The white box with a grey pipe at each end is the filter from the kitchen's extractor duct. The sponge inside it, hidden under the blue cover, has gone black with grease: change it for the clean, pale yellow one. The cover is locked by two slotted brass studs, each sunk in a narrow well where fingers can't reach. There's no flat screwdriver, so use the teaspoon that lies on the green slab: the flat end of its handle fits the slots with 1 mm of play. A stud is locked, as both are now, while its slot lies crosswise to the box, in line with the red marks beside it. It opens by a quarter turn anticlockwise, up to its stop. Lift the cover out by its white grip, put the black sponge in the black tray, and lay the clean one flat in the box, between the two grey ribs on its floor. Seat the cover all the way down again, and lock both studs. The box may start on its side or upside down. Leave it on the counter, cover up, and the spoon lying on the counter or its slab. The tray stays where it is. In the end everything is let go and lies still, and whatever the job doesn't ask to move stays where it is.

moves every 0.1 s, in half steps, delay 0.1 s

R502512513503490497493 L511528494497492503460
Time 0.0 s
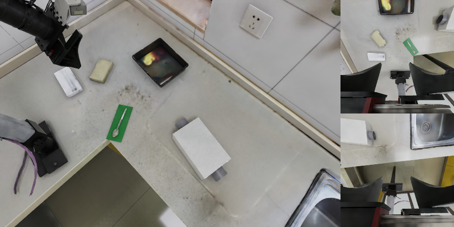C567 R536604206534590527563500422087 L430606348540587529558500419087

R505522527507480493493 L521554487493486504460
R504526537508472488495 L526572478490480507475
R494520541511466488500 L525572477490474507500
R493516543512462487500 L525568477494470506500
R494514541514462486500 L522566480494470506500
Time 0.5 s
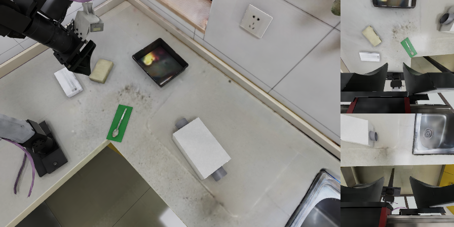C567 R539611212534588534572499431081 L436621345533591526565498424046

R494516544512462487500 L522566480494470506500
R493518545514462488500 L524568481494468506500
R493518545514462488500 L526572481492470506500
R493518545515462487500 L526580481489470509500
R493516545514460486500 L528584482490470510500
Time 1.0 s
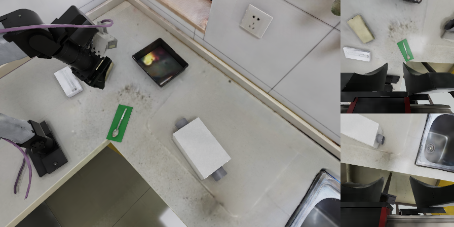C567 R541619219532583546585497447081 L442635340525593525577497436046

R491514544514460486500 L528584480490470510500
R491514544514460486500 L528582480490470510500
R493514545515460487500 L526582481490470510500
R491514547515462487500 L526582481490470510500
R491514547515460487500 L528584480492470509500
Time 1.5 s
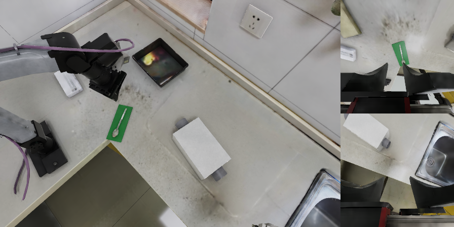C567 R542625226527578557594492466081 L448652336516596521586497449046

R491518547514460488500 L528584480492470509500
R493520548514460488500 L526582478490472510500
R494530555514456488500 L515556484495480509500
R494542561514450488500 L505530491499488504500
R494548564515446487500 L501510499501494501500
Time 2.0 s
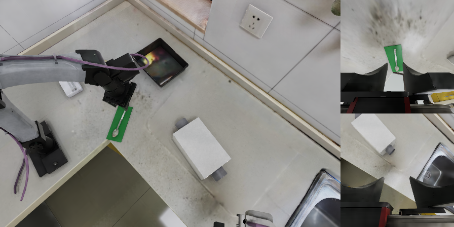C567 R543631235520571567598485487081 L453665333508598517593499462046

R493546565517444485500 L500506500
R492542567517444485500 L499506499
R492542567518442484500 L499506499
R492542567518442484500 L500506500
R492544564518442484500
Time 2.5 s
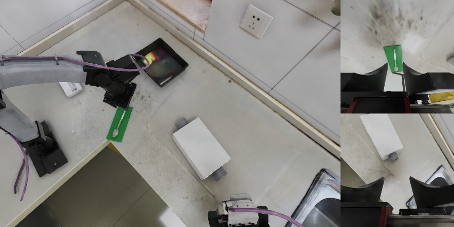C567 R546642246503565576596476516080 L453665333508598518593499463046

R492540567519444483500
R496534568524444481500
R499530571525444480500
R503520569525446480500
R506498558524458481500
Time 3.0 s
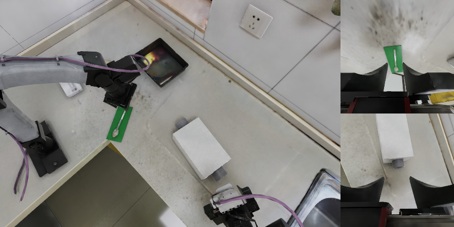C567 R545657255483561577585469543080 L453665333508598518593500463046

R504496542521472484500
R502498530518482490500
R501506525514488494500
R496516518510490498500
R493518516507492501500
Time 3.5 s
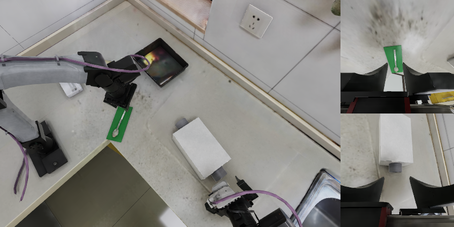C567 R547659259480557579577459549080 L453665333508598518593500463046

R489520512506492503500
R488520510506492503500
R486518512506492503500
R486518512506492503500
R486514512506494506500
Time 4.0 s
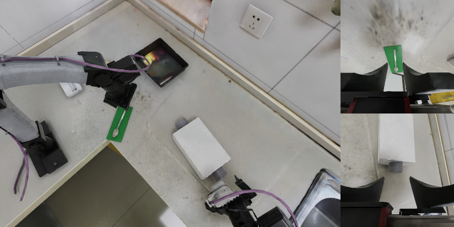C567 R548663260479557579576458550080 L453665333508598518593500463046

R486508509506494506500
R486504509506494506500
R488502510506494506500
R489502509504496504500
R489500509504496504500
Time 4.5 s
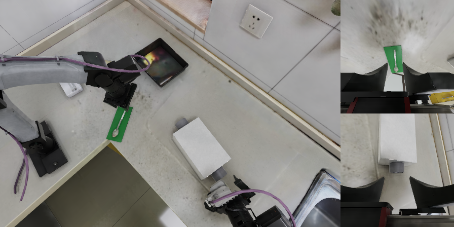C567 R547665260478557579576459551080 L453665333508598518593500463046

R490498507504496504500
R493500504
R497500503
hold
hold
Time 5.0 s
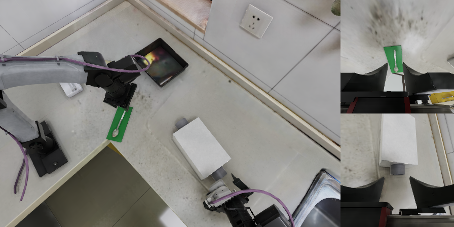C567 R546665261475555580576459551080 L453665333508598518593500463046

hold
hold
R497508511
R495516523
R491522527
R489528520496502504500
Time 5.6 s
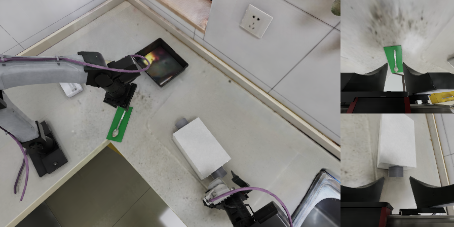C567 R545665265475553581573456552080 L453665333508598518593500463046

R493526513493504504500
R499520504493506504500
R502518504494506503500
R503516506496506502500
R499520507494506503500
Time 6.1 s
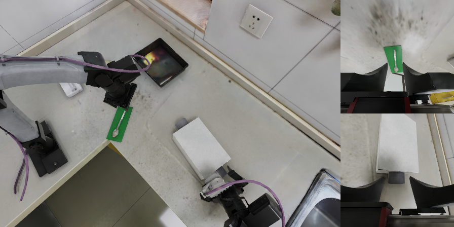C567 R544668268474553581573456552080 L453665333508598518593500463046

R496522507494506503500
R497522506493506504500
R499518499492506503500
R504514496493506502500
R506508494494506500500
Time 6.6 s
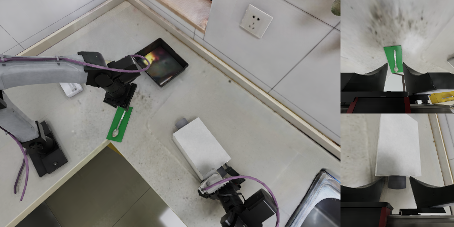C567 R543670270474553581574457552080 L453665333508598518593500463046

R506508494494506500500
R506508494496506502500
R504506496496506502500
R504506496
R503504497
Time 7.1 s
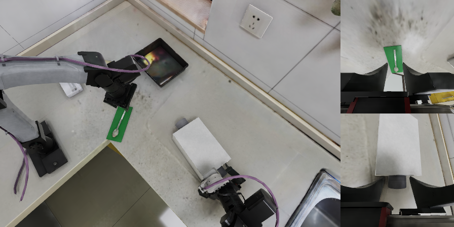C567 R544670270475554580575458551080 L453665333508598518593500463046

hold
hold
hold
hold
hold
R500498500500498500460
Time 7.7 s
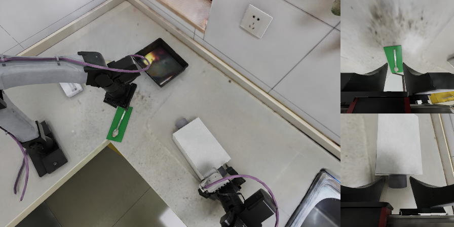C567 R544671270476555580576459551080 L453665333508598518593500463046

R500498500500498500460
R500498500501498499477
R499500499500500500489
R499500499500500500489
R499500499500500500489
R493494493492504512490
R486488489484508526490
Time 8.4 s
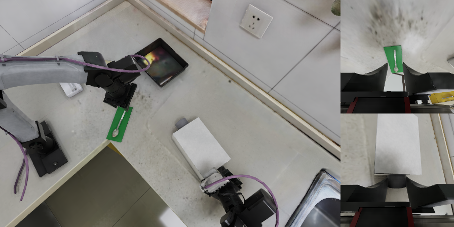C567 R544670270476555580576459551052 L453665333508598518593500463046

R481480488478512534490
R479478491476516540490
R474478492476518543490
R473480494476518546490
R472480498477518547490
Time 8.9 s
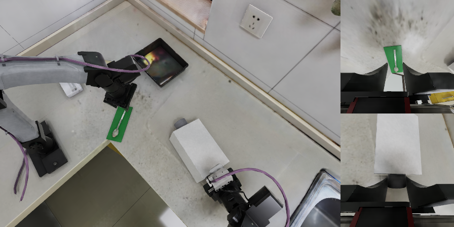C567 R540667266467560573585486550052 L453665333508598518593500463046

R472482501477518547490
R472484504479516549490
R470484502480516550490
R469488504481516551490
R468488502483518553490
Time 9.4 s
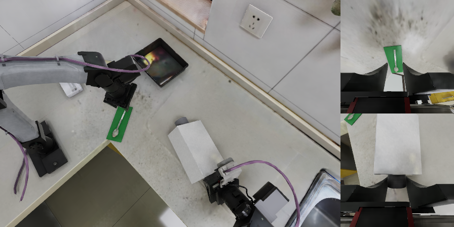C567 R536664265458561567589516542052 L453665333508598518593500463046

R466490501483518553490
R465492499483516556490
R465494499484516557490
R468496502484516557490
R467500499483516556490
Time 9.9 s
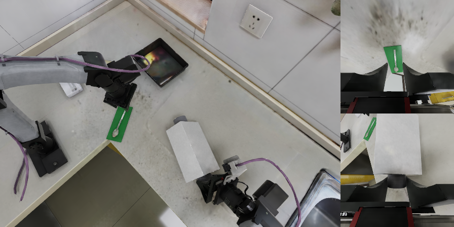C567 R530663264446553565583547530052 L453665333508598518593500463046

R467502499484516557490
R470504499484516554490
R472508498484516554490
R473510496486516553490
R474512495488514547490
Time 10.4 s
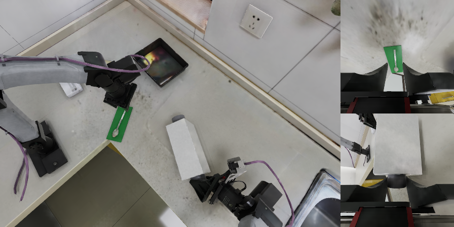C567 R524663264437540566566573518052 L453665333508598518593500463046

R474512495490512543490
R477512495491510538490
R482512496492508534490
R484514496494508533490
R487512496495506526490
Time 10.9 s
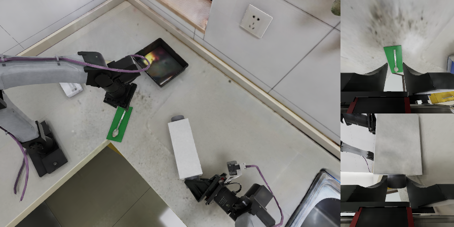C567 R519665263432528568547588509052 L453665333508598518593500463046

R491510497498504517490
R499508499499504507490
R500508500
R501506499
R503506497
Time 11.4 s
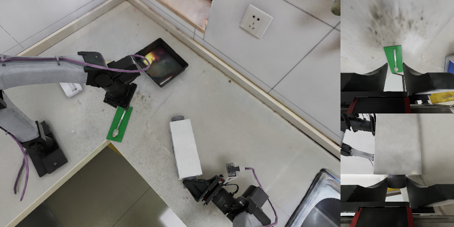C567 R518665263432524569539592507052 L453665333508598518593500463046

R503506497
R503506497
R503504497
R503504497
R501504499
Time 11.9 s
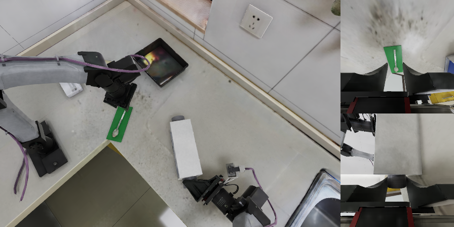C567 R518665263432523569538592507052 L453665333508598518593500463046

R501504499
R501504499
R501504499
R501504499500498497523
R501504499500498497523
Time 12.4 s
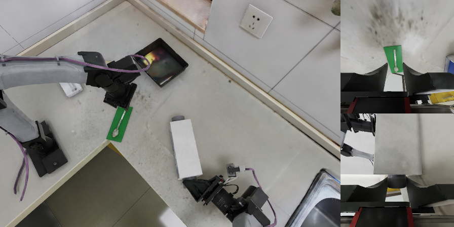C567 R518666262432524569539592507057 L453665333508598518593500463046

R503502500500498497516
R503496503
R502492504
R503492506
R517482483505506489500
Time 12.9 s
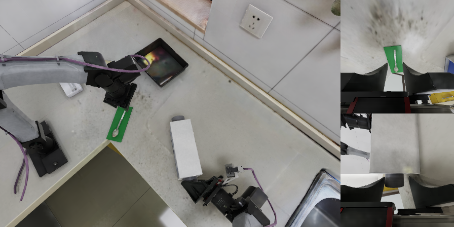C567 R518667262432526568542591507074 L453665333508598518593500463046

R530470460506512473500
R524466457508510460500
R518460470507504449500
R504464484506498448500
R495476485502496449500
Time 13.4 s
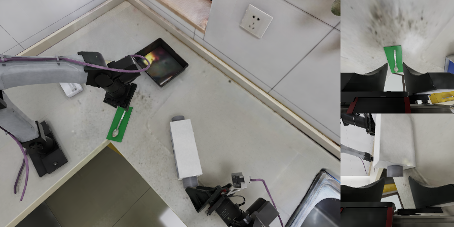C567 R523663256443537573561579509074 L453665333508598518593500463046

R493482485499496449500
R490484488499496449500
R487484493500498448500
R484486493500498448500
R483488492499500449500
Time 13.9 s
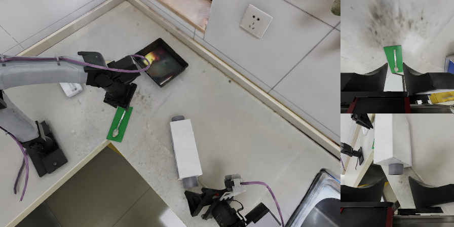C567 R523661255457552574584553512074 L453665333508598518593500463046

R484490493497500451500
R484492493497502451500
R487492493497502451500
R488494492497504451500
R490494493499504449500
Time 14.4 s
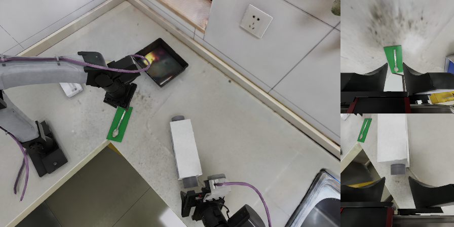C567 R520659255475562574596524513074 L453665333508598518593500463046

R488496492499504449500
R490496490499504449500
R493498490499506449500
R496498490500508448500
R497500489500508448500
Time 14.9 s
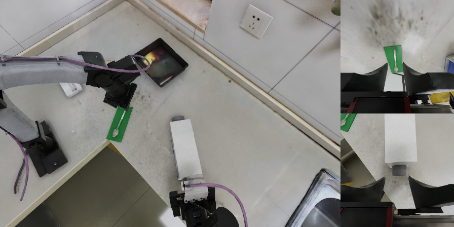C567 R517658255495565576599491514074 L453665333508598518593500463046

R498500487499510446500
R498500487499510446500
R501498487500510448500
R504500484500512448500
R505500483502514446500
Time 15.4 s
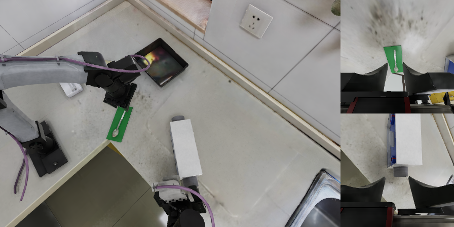C567 R514659255517562577590459513074 L453665333508598518593500463046

R505500483502514446506
R507500481502514446506
R509500479502516446500
R508502477500516448500
R509508476497518448500
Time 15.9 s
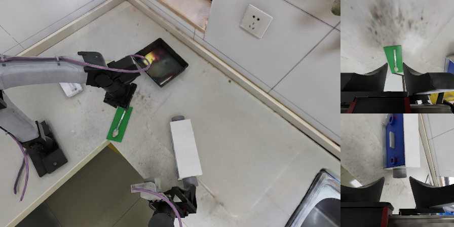C567 R511659256537547580572431508079 L453665333508598518593500463046

R509516473494518448500
R509518470494518448500
R509518467494518448500
R509514467491516463500
R511512469490514479500
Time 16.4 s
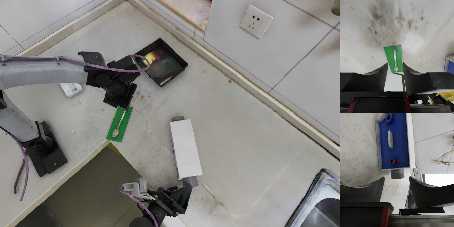C567 R510662256553532579547412504079 L453665333508598518593500463046

R509498476497510489500
R505496483500508494500
R502500483500506497500
R500500486
R500500489
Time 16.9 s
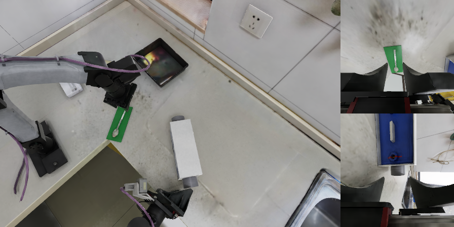C567 R512662254557532576543410505079 L453665333508598518593500463046

R500496494
R500496497
R500496500
R499496501
R499496501
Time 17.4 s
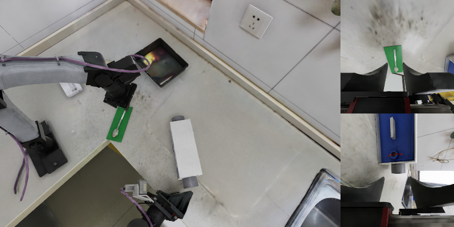C567 R512662253558531575543410504079 L453665333508598518593500463046

R499496501
hold
hold
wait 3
R513504512500496500500
R527506523
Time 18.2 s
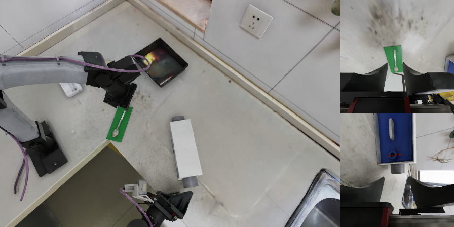C567 R512661253558530576543410502079 L453665333508598518593500463046

R523510522497494500500
R525512532496492499500
R524502542500490497500
R525504543498490496500
R518504534497492497500
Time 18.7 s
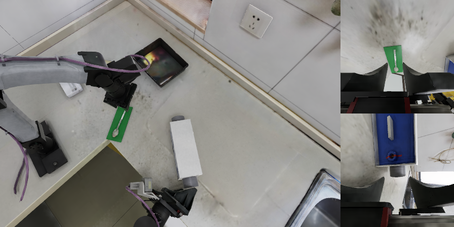C567 R516663256556530577544410503079 L453665333508598518593500463046

R515502531497494497500
R515502531
R518504531
R518506528
R519504529
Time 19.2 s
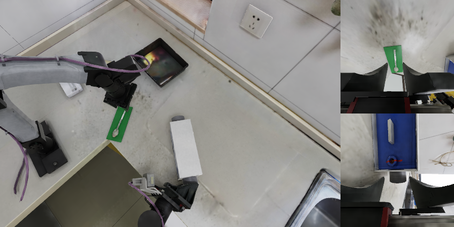C567 R517664260555531578544410505079 L453665333508598518593500463046

R518504528
R516502524
R513498518
R513498515
R513498515
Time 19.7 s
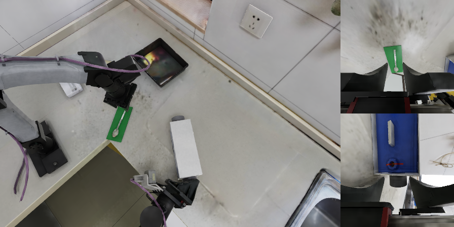C567 R517665261555531578544410505079 L453665333508598518593500463046

R513498515
R513498515
R509500508
R504502504
hold
hold
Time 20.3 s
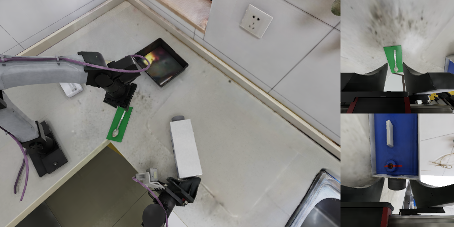C567 R519665263555531578543410506079 L453665333508598518593500463046

hold
hold
hold
R500500500500500500461
R500500500500500500461
R500500500500500500477
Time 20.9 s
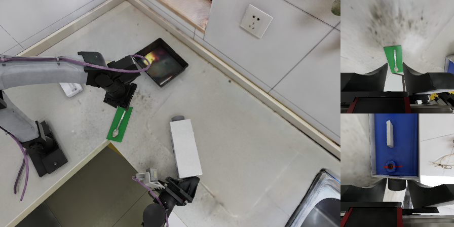C567 R519664263555531578542410506052 L453665333508598518593500463046

R500502500500500500489
R500502500500500500489
R500502500500500500489
R501498499498494514490
R506496497495488528490
R503490497494484541490
R496492499494480547490
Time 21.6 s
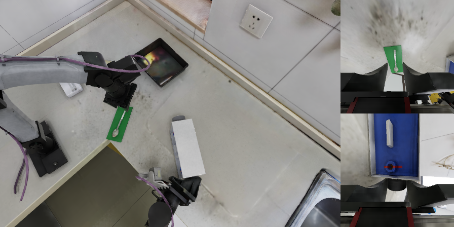C567 R522664263550539577552415510052 L453665333508598518593500463046

R489492503494478547490
R483494506496476548490
R478496509494474550490
R475496509494474550490
R471498511494472550490
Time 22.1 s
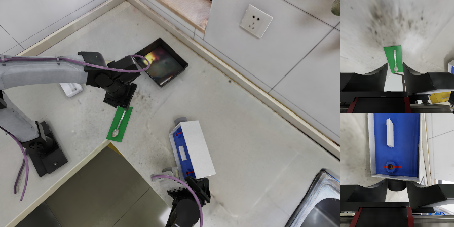C567 R527662262531558575574435519052 L453665333508598518593500463046

R468500511493472551490
R468502511493472551490
R471504513493474551490
R472506512493474551490
R472508512491474553490
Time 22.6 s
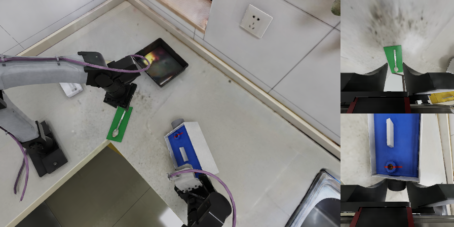C567 R528663261504571570588464531052 L453665333508598518593500463046

R472510512490474551490 L497522506500496500483
R471512511491474547490 L496542510500492500483
R471508511498478534490 L490542507500492503490
R472512509497478535490 L486542503497494506500
R472514506491478541490 L490538504499494504500
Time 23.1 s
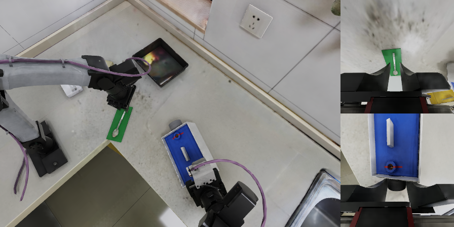C567 R529665262479576562591491541052 L454671333509598519593499464029

R476512508495482531490 L492530506
R479512508496482530490 L487530505499496504500
R477514503492482531490 L490530504
R483514506495484528490 L490528504
R487514507495484528490 L487520505
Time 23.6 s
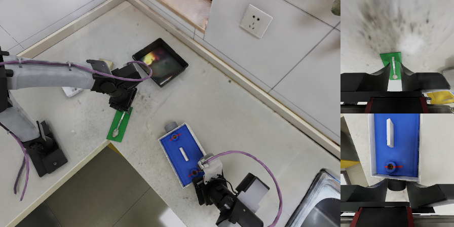C567 R528667262459575552587515546052 L454676333508598519593499464029

R486516503491482533490 L490512504
R487516505494484527490 L492506506
R495514509496484524490 L492506506
R495514509495484523490 L492506506
R495514509495486523490 L492506506
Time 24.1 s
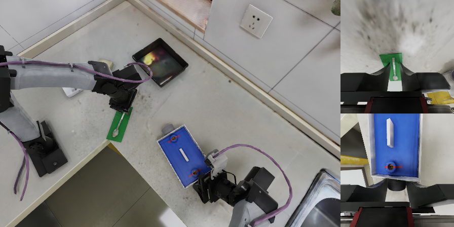C567 R528671262441570540578540548052 L454676333508598518593499464029

R497508509502490513490 L492506506
R496504507506492506490 L494506506
R492504506507494504490 L496504504
R493504504507496504490 L496504504
R492504506507496504490 L494504503
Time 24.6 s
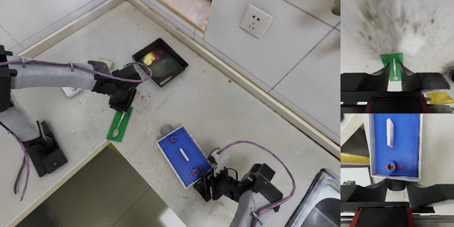C567 R528671262437568537576544549052 L453677334508598518594499466029

R493504504507496504490 L496504502
R493504504506496503490 L496504502
R493504504506496503490 L496504502
R493504502 L496504502
R493504502 L496504502
R494504500 L496504502
